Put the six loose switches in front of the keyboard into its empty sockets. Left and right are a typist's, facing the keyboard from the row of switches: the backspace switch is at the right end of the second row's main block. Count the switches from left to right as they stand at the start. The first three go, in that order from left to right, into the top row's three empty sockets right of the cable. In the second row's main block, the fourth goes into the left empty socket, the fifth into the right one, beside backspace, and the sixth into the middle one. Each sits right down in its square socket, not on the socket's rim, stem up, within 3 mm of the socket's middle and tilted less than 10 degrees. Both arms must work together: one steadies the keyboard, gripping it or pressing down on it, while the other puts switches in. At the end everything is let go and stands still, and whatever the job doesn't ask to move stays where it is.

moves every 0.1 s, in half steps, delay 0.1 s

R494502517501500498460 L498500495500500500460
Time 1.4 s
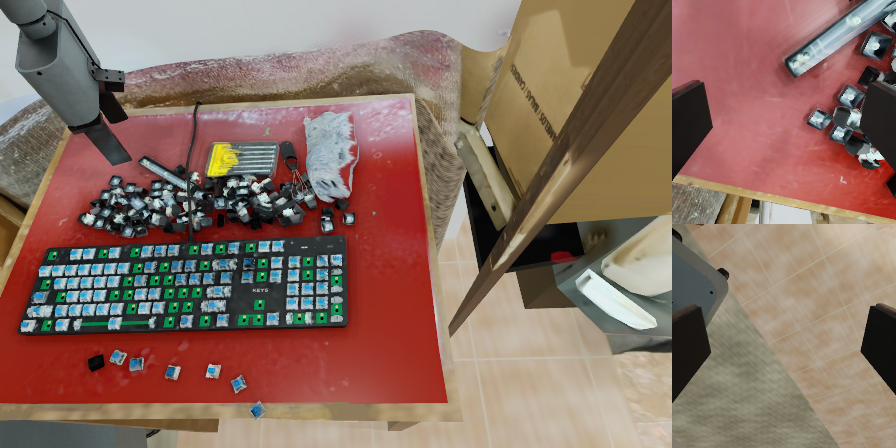C561 R464590158492600500587507451087e435580119 L404617353497600496533497406088e342593335

R485504533503498499460 L500496496499500497460
R475508561504498500460 L497494486496502499460
R466510583505498498469 L494492481494504498460
R458514604508494495482e483516556 L492492471493504495460
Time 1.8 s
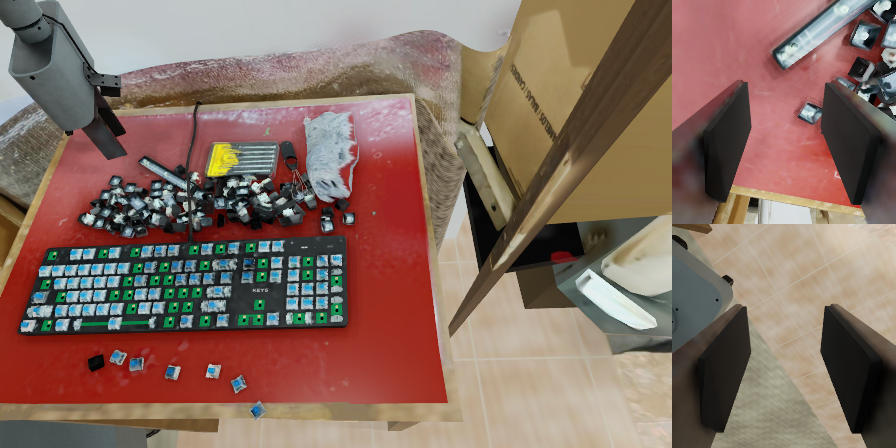C561 R461591167494600502587506451034e433582125 L403617350497600494531495405032e342594333

R455516613511494494494e479516556 L488490465493506497477
R451516618511494494500 L486490458491508496500
R447516621513494494500 L487490455489508496500
R447516623514492492500 L485492454489508496500
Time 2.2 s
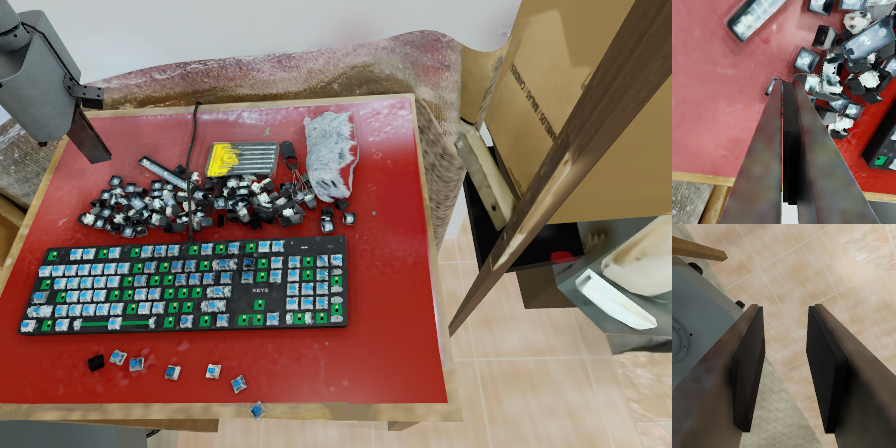C561 R452594191499599510589506454023e428586137 L399615341498599488526489404000e340596329

R446518625514492492500 L484490451489508496500
R446520625516494491500 L483490449487508495500
R445520622516494491500e464512538 L485492449487510495500
R444520620515492493500e470508534 L484494451487510495500
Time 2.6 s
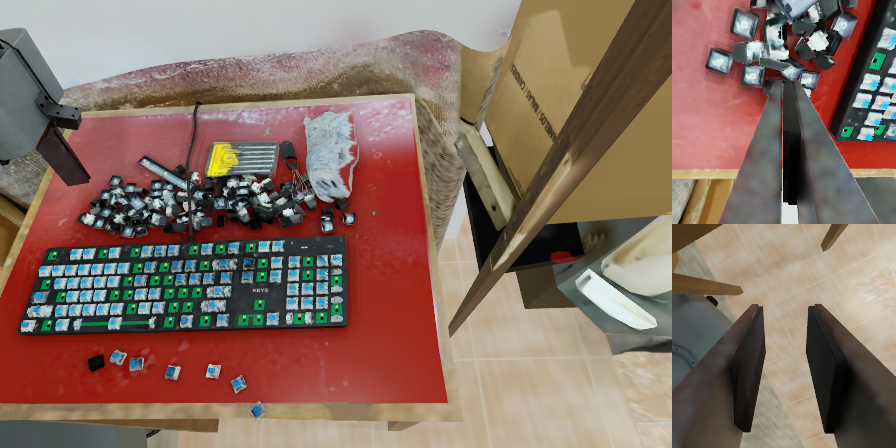C561 R442599218505597522591505458023e418590150 L395613330499598479519479404000e339597322

R446522619514492490500 L485494454487510495500
R447522617514492490500 L487494456487508495500
R447524617514492492500 L486494458487508495500
R449526611514494492500 L488496459489508496500
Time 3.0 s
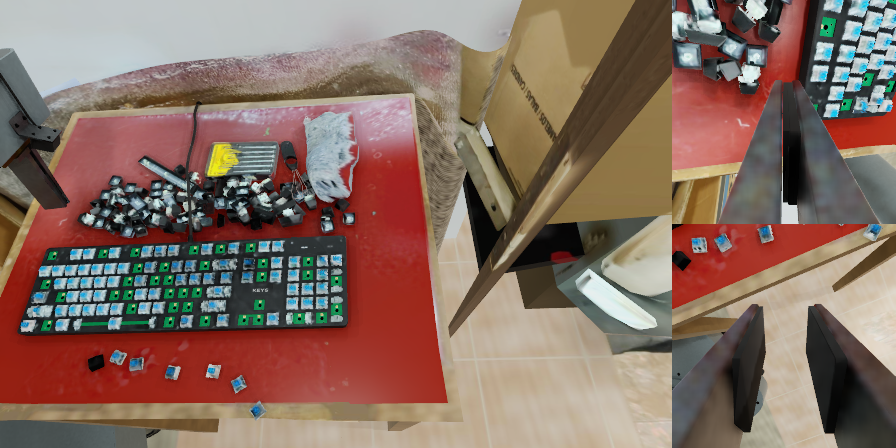C561 R432603243511594534593503463023e411592157 L392612319500595469509469405000e338598312

R451526607514494492500 L493496457486506497500
R455528596511494494500e480498524 L494498466488506498500e516484435
R458528587508494495500e488496521 L493502474491506496500e512484445
R467528569507496494500 L495504479493504497500
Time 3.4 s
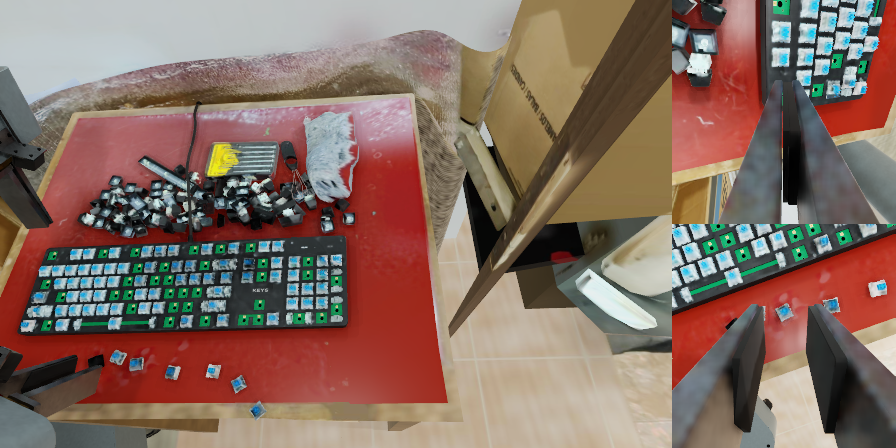C561 R422609265514589543594501467023e403592163 L389612311500592461503461408000e342595294

R472528556506498496500 L497506486494502498500
R481526533505498498500 L498506493
R488520515e508500490 L501504498498502499500
R494512504e514498492
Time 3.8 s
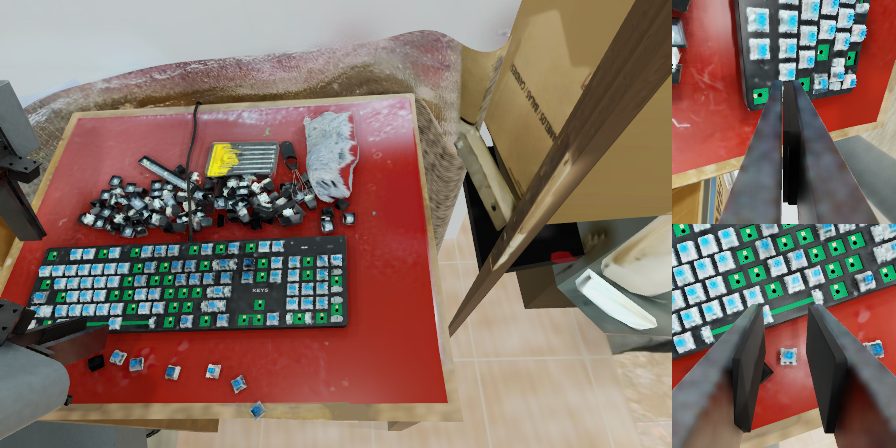C561 R418614276516586548595500468023e400593165 L387613308499591458500458409000e342595290

L502500505e495506513
L502500505e495506513
L502500505
hold
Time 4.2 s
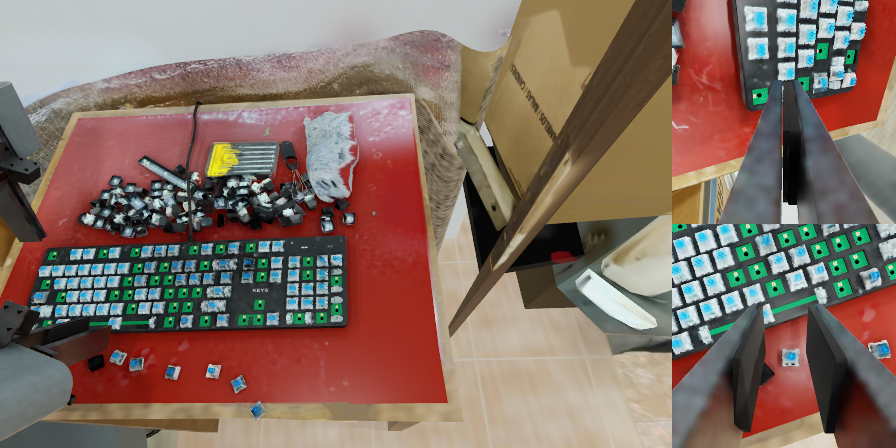C561 R418615276516586548595500468023e402593164 L387614308499590457500457410000e341595291

hold
hold
R502508494 L498508499
R504516489 L496516499
R504532491 L493528495
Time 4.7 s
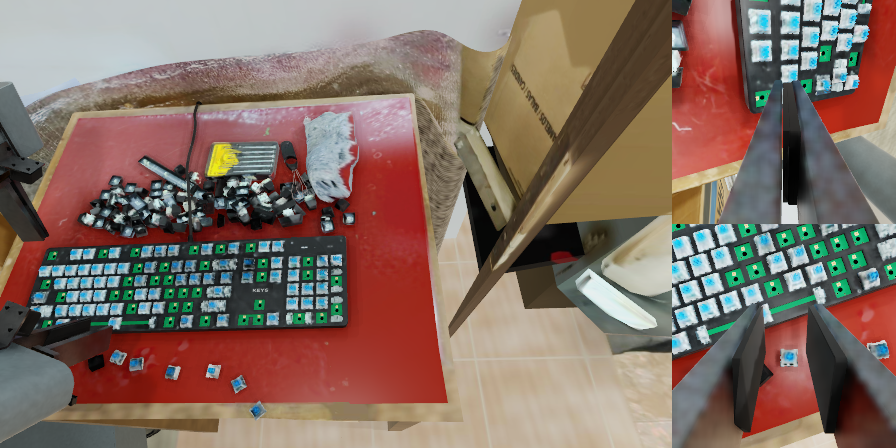C561 R419616275517586548595500468023e402593163 L387615308500591458500458409000e340596291

R500542494 L492538493
R500534496 L491540495e445524526
R499522497e507500492 L493538497e444526541
R500512500e510498495 L491528501
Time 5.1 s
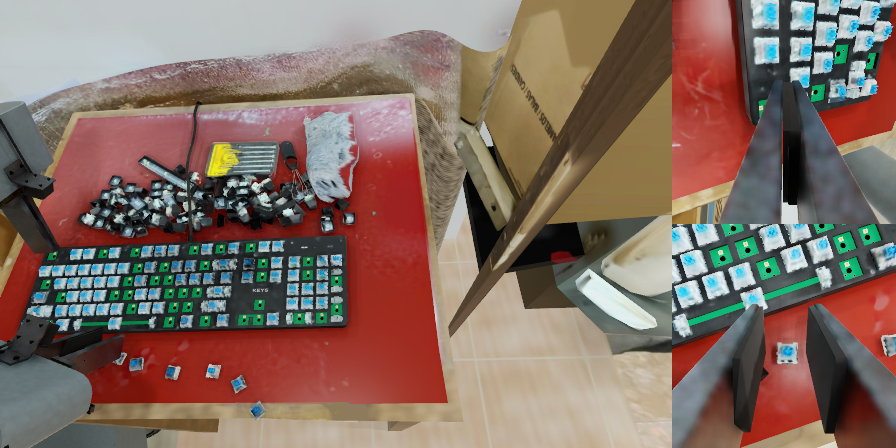C561 R418622275516586548595500468023e401594159 L387622307500591458500458409000e333599293

R501508498 L496518500
L498508499e484508520
Le487506518
hold
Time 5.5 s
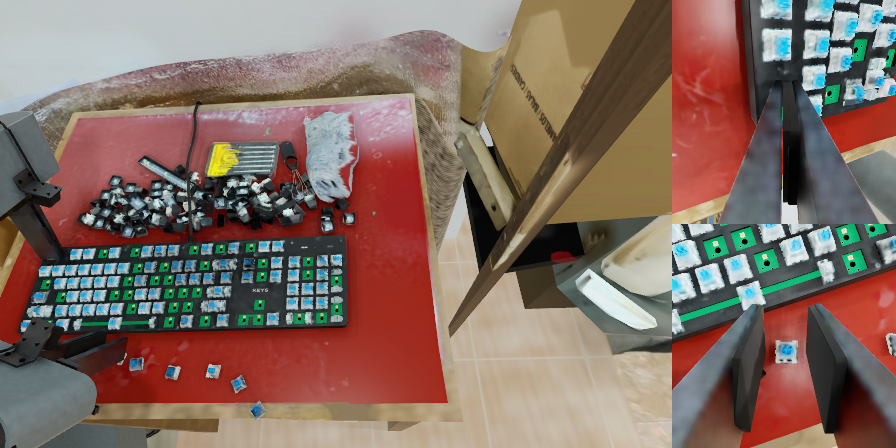C561 R419624274516586548595500468023e402594158 L386625307499591458500458409000e328601296

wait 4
L500502500
L500504500
Le488506519
Le490504520
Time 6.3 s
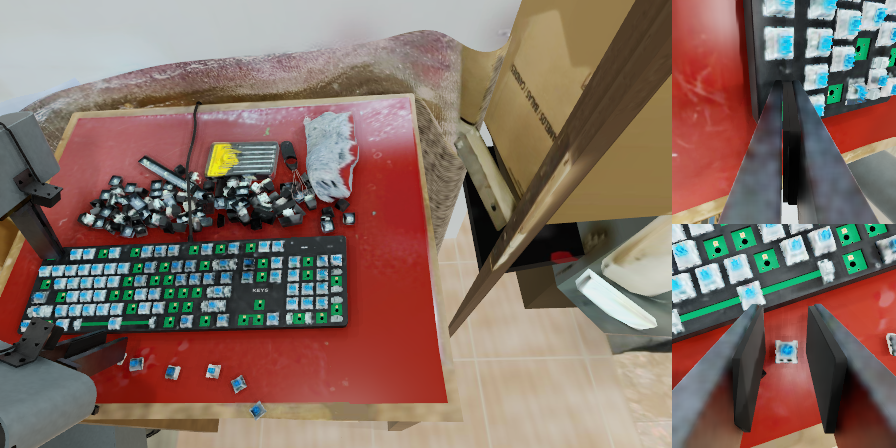C561 R419624274516586548595500468023e402594158 L386625307499591458500458409000e327601298

L499504502
L500504500
hold
hold
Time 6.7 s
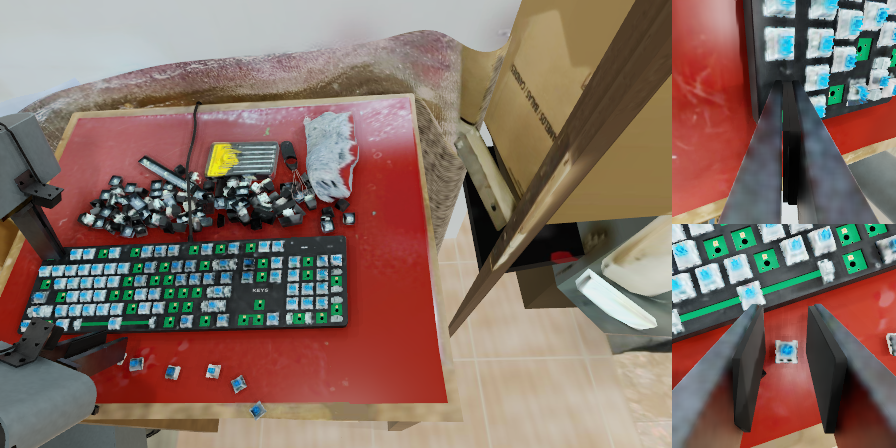C561 R419624274516586548595500468023e402594158 L386626307499591458500458409000e326602300

L502502501
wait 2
R501506498498500499495
R499512497500500500495
R501512498500500500495
R501512498
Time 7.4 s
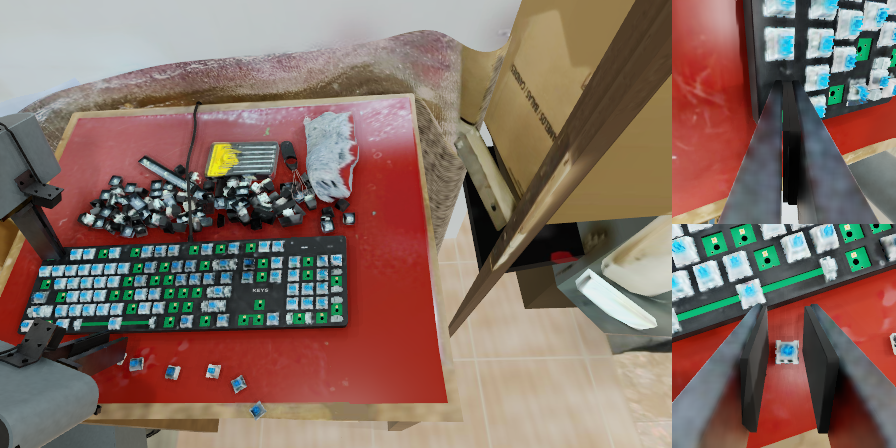C561 R419625274516586548595500468018e402594158 L386626307499591458500458409000e326602300

R501506498500500500493
R498502499500500500495
R500502500500500500495
R500500500500500500495
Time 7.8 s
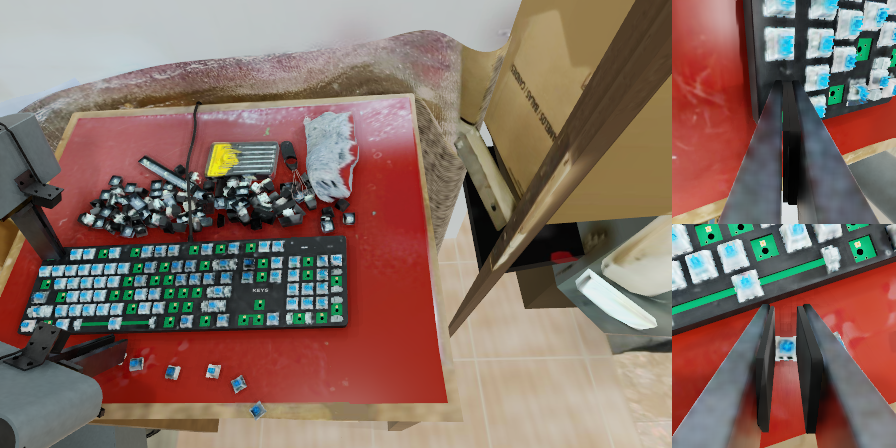C561 R418626274516587547595500468010e402595157 L386626307499591458500458409000e326602300

R500500500500500500495
R500500500500500500495
R500500500500500500495
R500500500500500500506
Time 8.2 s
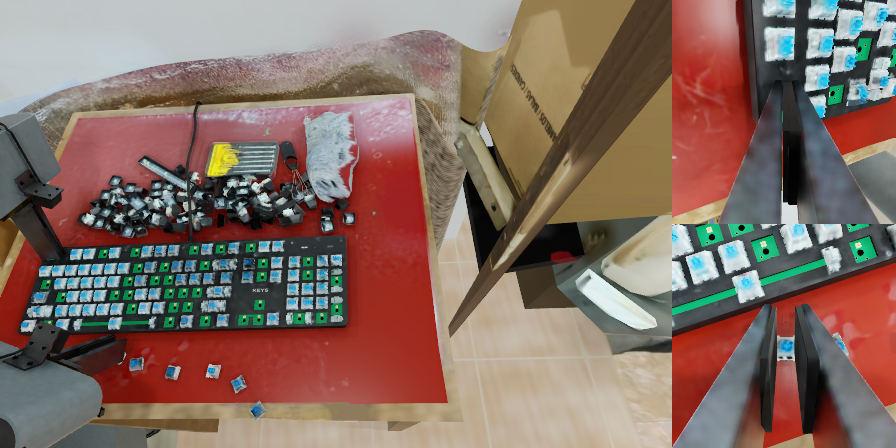C561 R418626274516586548595500468009e402595157 L386626307499591458500458409000e326602300

hold
hold
hold
R500490500
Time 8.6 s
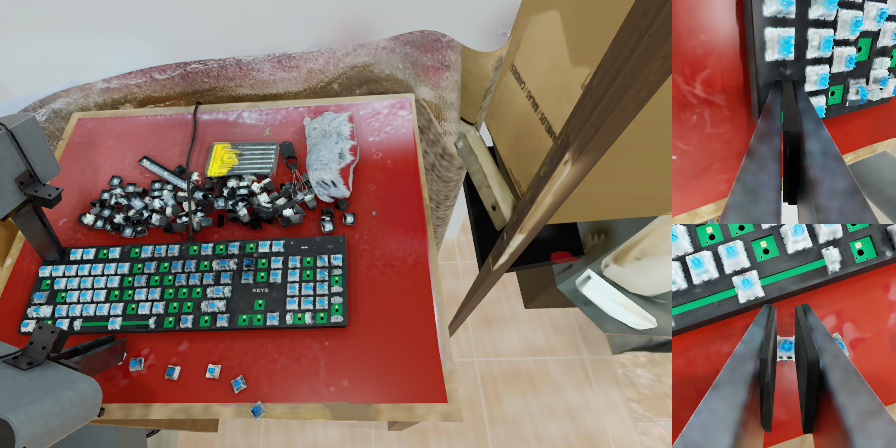C561 R418626274516586548595500468009e402595157 L386626307499591458500458409000e326602300

R500478500
R506460513500496500500
R512448524499494502500
R529456554501490503500
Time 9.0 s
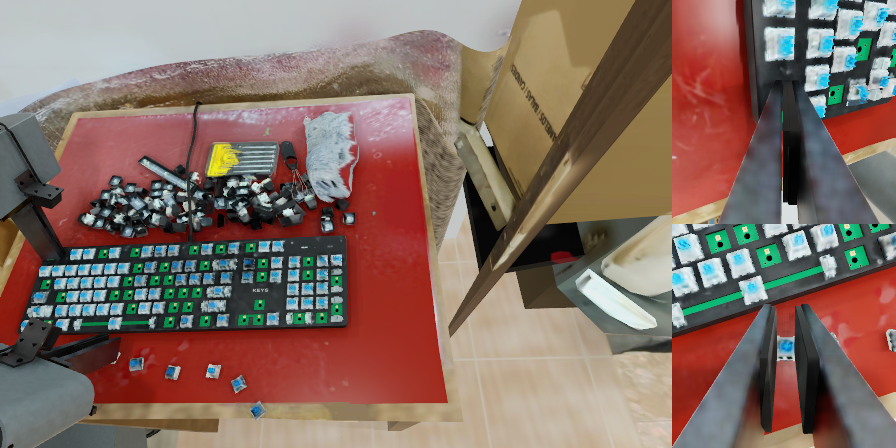C561 R419622275515587547595500470009e404593161 L386626307499591458500458409000e326602300

R541470578500484504500
R548478589500480504500
R552484595500480504500e555434570
R548492589500480506500e553428567
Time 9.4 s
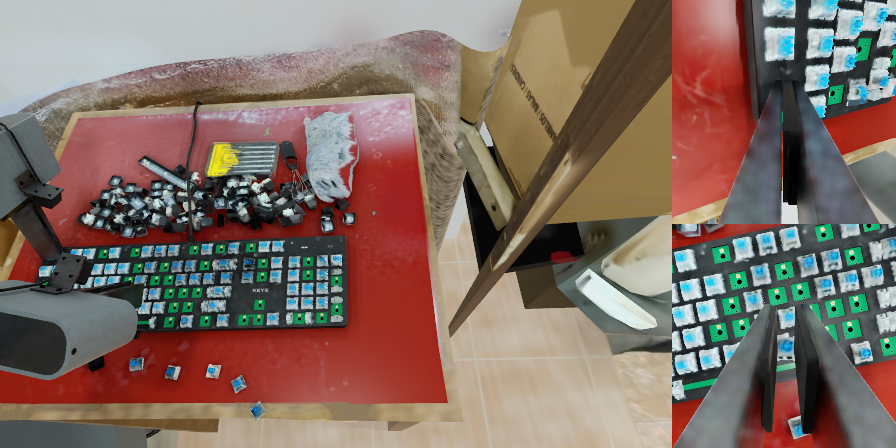C561 R427617291506587548598503482009e411584174 L386626307499591458500458409000e326602300

R548496582498480506500
R537508566499482504500
R527516553500484504500 L500500500
R513522527499490504500
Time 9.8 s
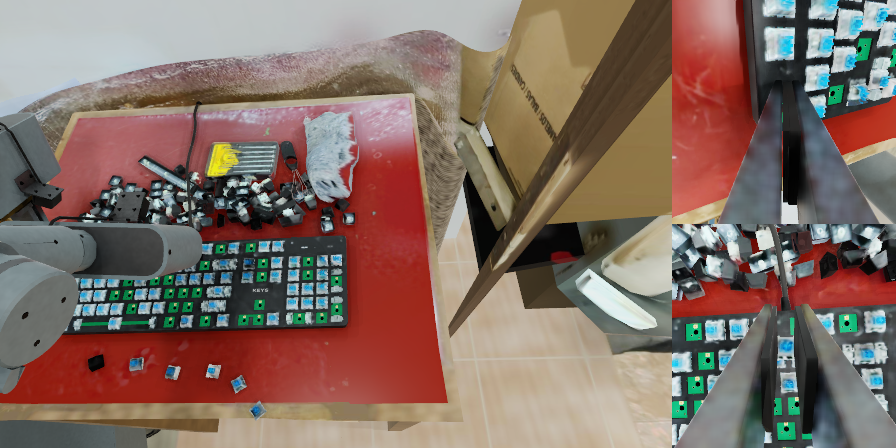C561 R436617307496588548600506497008e418570186 L386626307499591458500458409000e326602300

R503520508e520484499
R499516502e521492491
R503510499
R503508499
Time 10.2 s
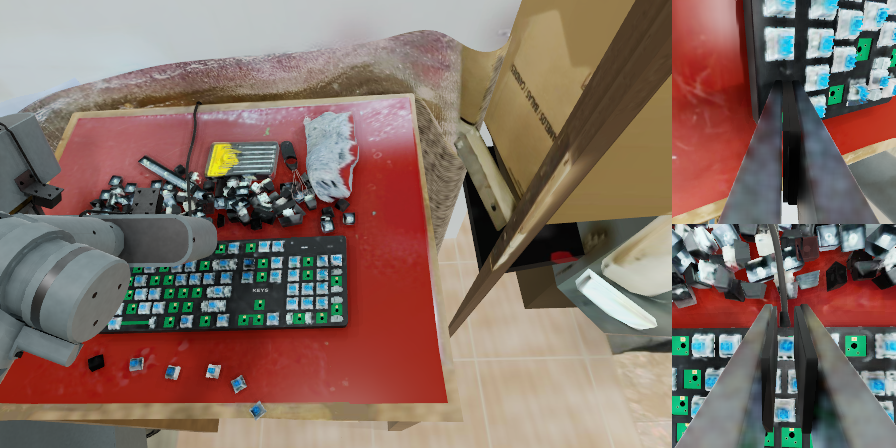C561 R436621310493588548600508500008e421567188 L386626307499591458500458409000e326602300

R500506500
hold
Re511496494
Re513496494
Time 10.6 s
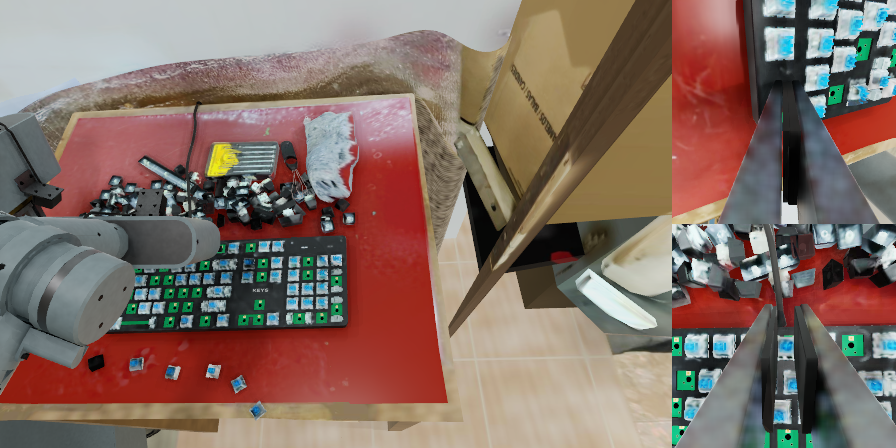C561 R436621310493588548600508500008e421566188 L386626307499591458500458409000e326602300

R504500500
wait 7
R503502499
R506504500
R506506500
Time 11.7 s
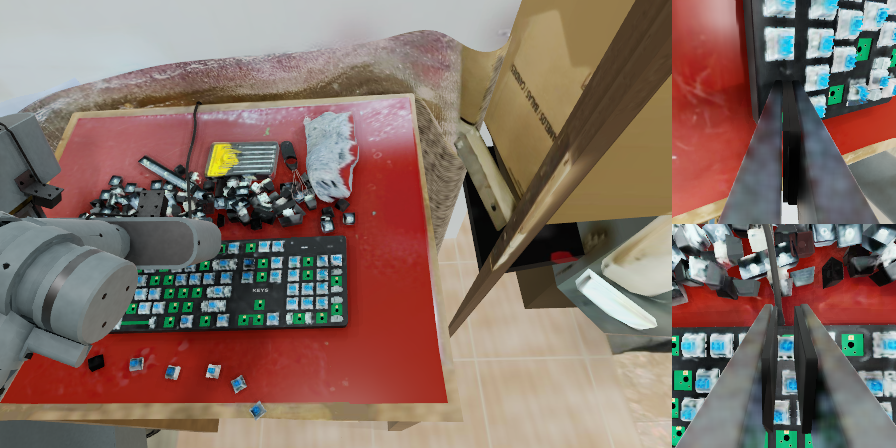C561 R437622310494588548600507500008e422566188 L386626307499591458500458409000e326602300

R503506499
R503506499e515494493
R506504500e517490494
R507504498
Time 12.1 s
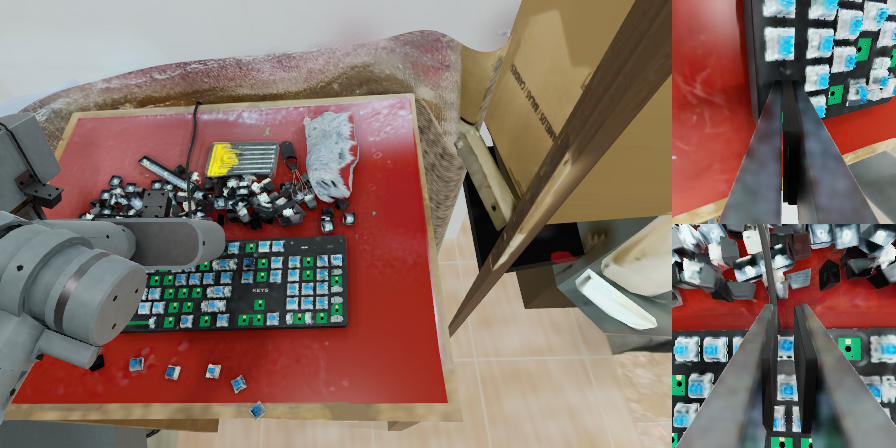C561 R438623310493587548600508500008e423565188 L386626307499591458500458409000e326602300

R502504501
R500504500
R497502501
Re511496494
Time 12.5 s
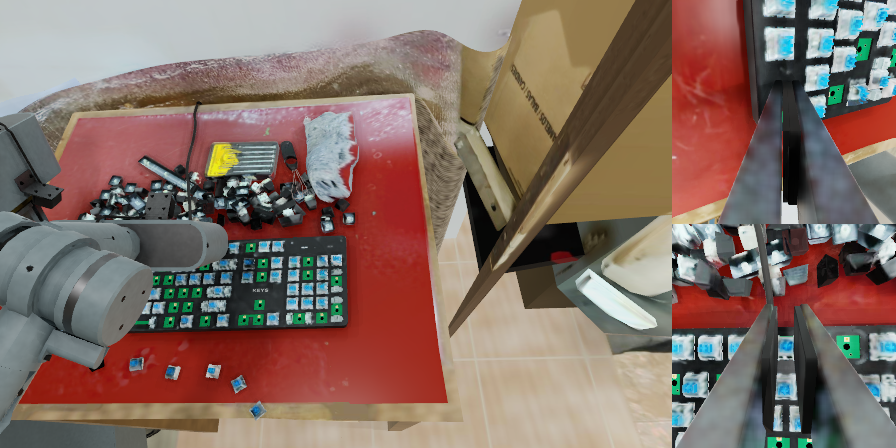C561 R438623310493587548600508500008e424564187 L386626307499591458500458409000e326602300

Re511496494 L500502500
hold
hold
hold
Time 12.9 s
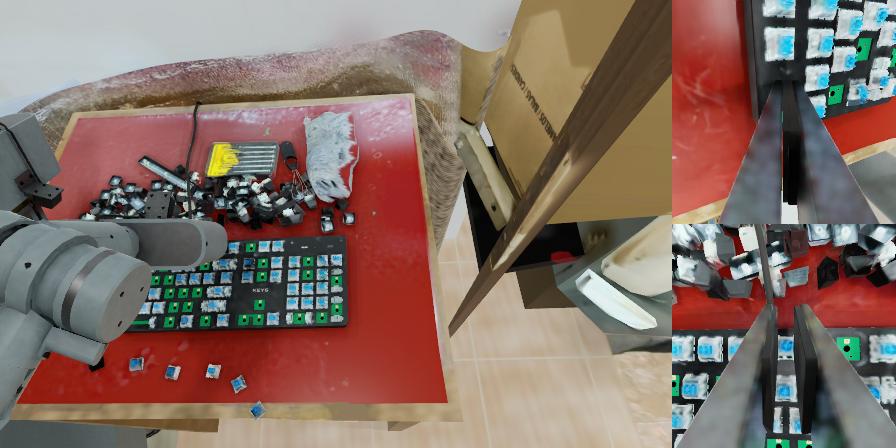C561 R438623310493587548600507500008e425563187 L386626307499591458500458409000e326602300

hold
R500500500502500501514
R501500498500500500505
R501502498
hold
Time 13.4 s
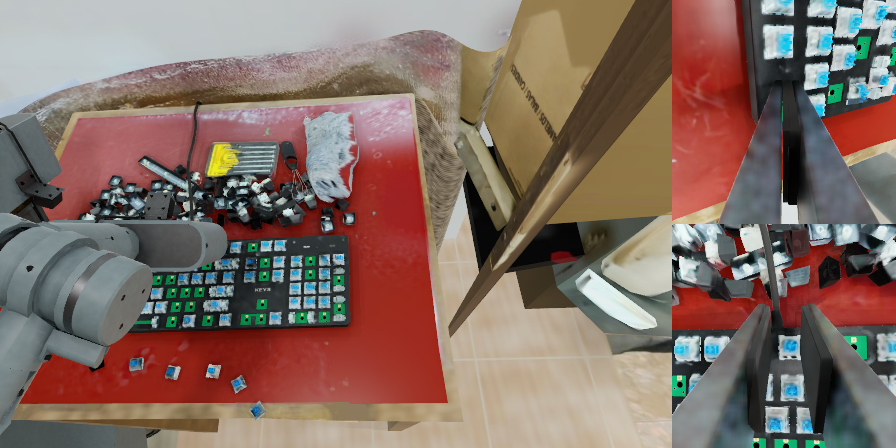C561 R438623310493587548600508499015e425564187 L386626307500591457500457409000e326602300

hold
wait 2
R500488500
R500478500
R493468485503498499500
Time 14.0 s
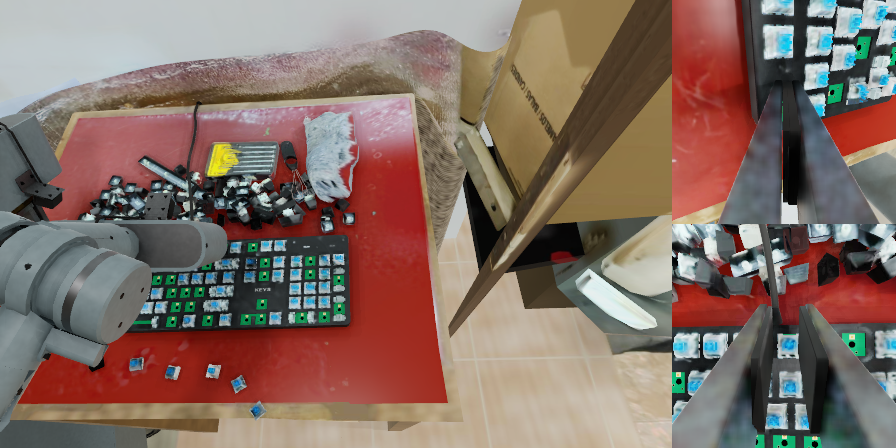C561 R438622310493588548600508500014e426564186 L386626307500591457500457409000e326602300

R487462467
R479474438501496498506 L500500500
R472488417500494496506e529534419
R467498402500494494500e527538407
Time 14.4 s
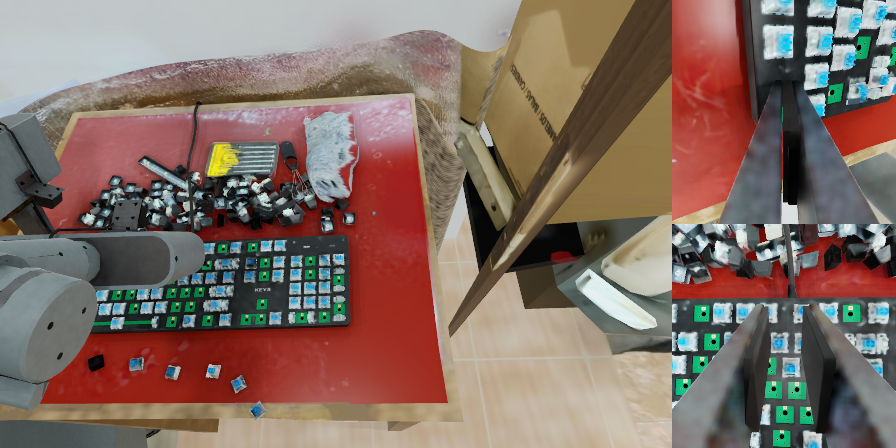C561 R435615301494587549600506502018e429567178 L386626307500591457500457409000e326602300

R466500399502492494500
R466508404501492496500
R468512409502492494500
R476528433501494496500
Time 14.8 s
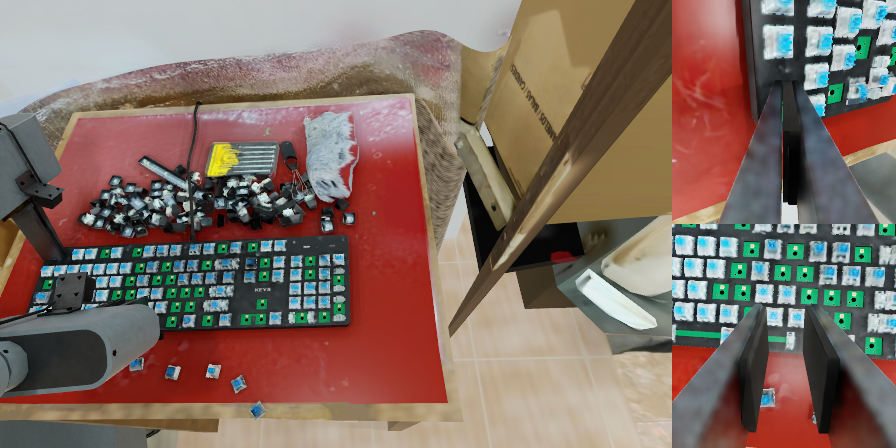C561 R427615281494587550600502508019e433575160 L386626307500591457500457409000e326602300

R485542454499494497500
R492538476
R498528493e483518487
R500516500e484514496
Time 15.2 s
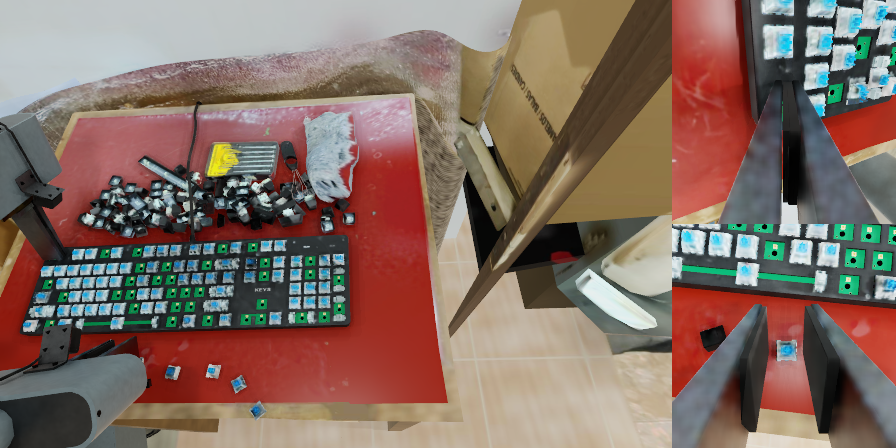C561 R424622272494587549599501511019e433579150 L386626307500591457500457409000e326602300

R498510499
R498504499
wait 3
R502504501501500498495
R506508502501500498495
